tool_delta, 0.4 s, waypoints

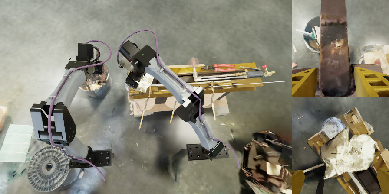R -45 729 366, -15 97 18, 47 -9 88, 90. L -272 748 430, -10 84 53, 100 7 7, 42. Camera 866, 0 95 33, 100 0 0

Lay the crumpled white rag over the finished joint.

R483488562502501496501 L501501502500500500458
